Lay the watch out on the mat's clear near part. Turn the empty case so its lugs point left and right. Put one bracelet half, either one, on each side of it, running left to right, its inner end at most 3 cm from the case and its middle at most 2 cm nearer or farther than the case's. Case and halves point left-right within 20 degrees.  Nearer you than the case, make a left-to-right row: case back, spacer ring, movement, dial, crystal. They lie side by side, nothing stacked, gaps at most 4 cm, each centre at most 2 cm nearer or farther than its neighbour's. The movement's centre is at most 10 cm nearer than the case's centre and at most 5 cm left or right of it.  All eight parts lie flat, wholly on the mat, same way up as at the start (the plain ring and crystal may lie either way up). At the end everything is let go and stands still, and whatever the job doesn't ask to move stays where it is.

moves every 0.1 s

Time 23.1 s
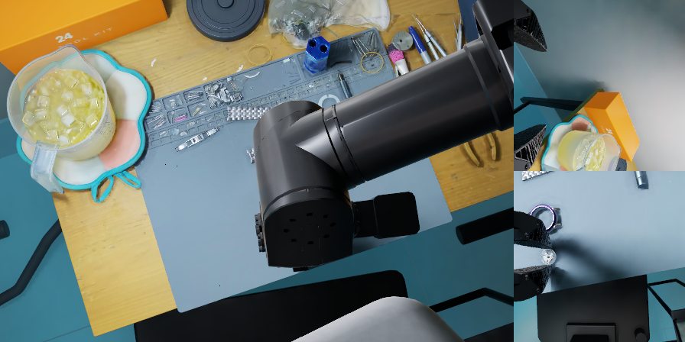C580 R513739267500600501513501401022e570631289 L388700280516559579598502479092e434689176

R500502499499500500508
hold
hold
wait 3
R500495500
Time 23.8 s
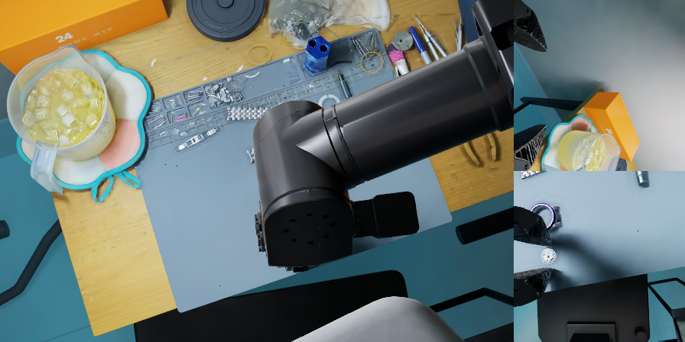C580 R513740267500600500513500401029e570631289 L388700280516559579598502479092e434689176

R500489500
R504486515501495501493
R508486530501489501493
R512489544501488500491
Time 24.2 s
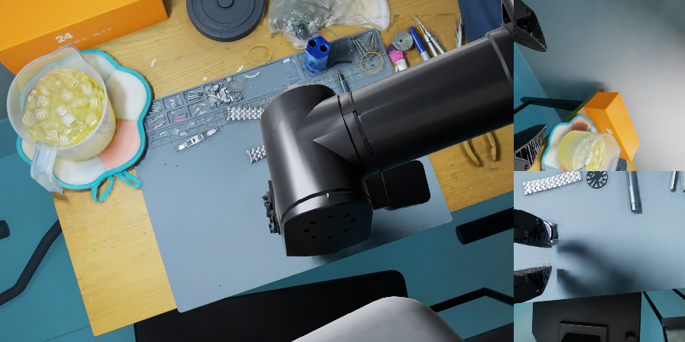C580 R516735275500600500523500403023e574627290 L388700280516559579598502479092e434689176

R514492550501487501494
R518495553501487500492
R522497552501487499494
R523499554501487499495
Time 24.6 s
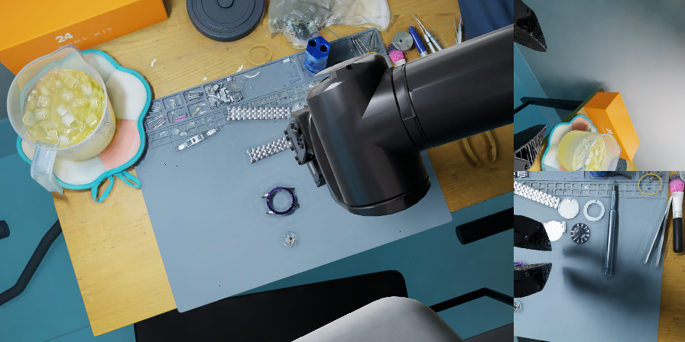C580 R522734295498600499543500410015e582617289 L388700280516559579598502479092e434689176

R524500555501488499500
R521503546502489498500
R517505537501490498500
R509504519500494499500
